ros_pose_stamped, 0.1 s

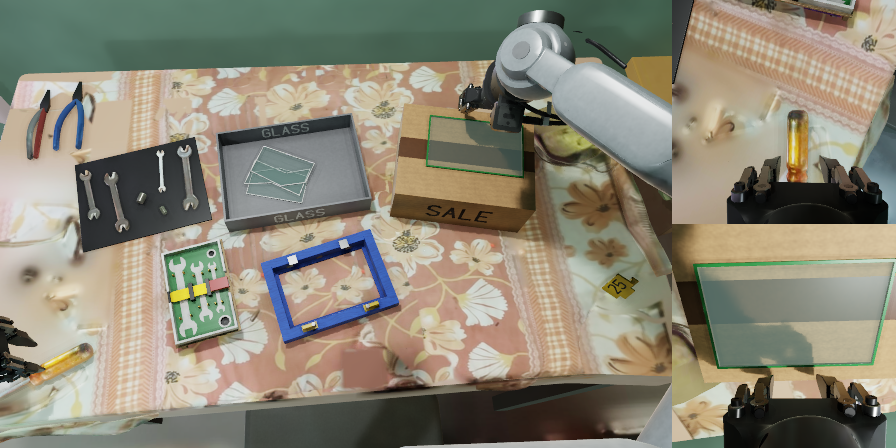R 692 -265 117, 40 -7 -91, 18 98 1, 50. L 270 499 88, 0 -11 -99, -88 -47 5, 46. Camera 117 26 916, 41 -1 -91, -4 -100 0
right_pose: {position: {x: 0.6922, y: -0.2647, z: 0.1175}, orientation: {x: 0.087, y: 0.974, z: -0.016, w: 0.207}}
right_gripper: {position: 0.0503}
left_pose: {position: {x: 0.2700, y: 0.4985, z: 0.0882}, orientation: {x: 0.856, y: -0.513, z: 0.031, w: 0.047}}
left_gripper: {position: 0.0457}

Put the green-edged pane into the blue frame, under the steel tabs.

right_pose: {position: {x: 0.6922, y: -0.2638, z: 0.1144}, orientation: {x: 0.087, y: 0.974, z: -0.016, w: 0.208}}
left_pose: {position: {x: 0.2700, y: 0.4987, z: 0.0882}, orientation: {x: 0.856, y: -0.514, z: 0.031, w: 0.047}}
left_gripper: {position: 0.0460}
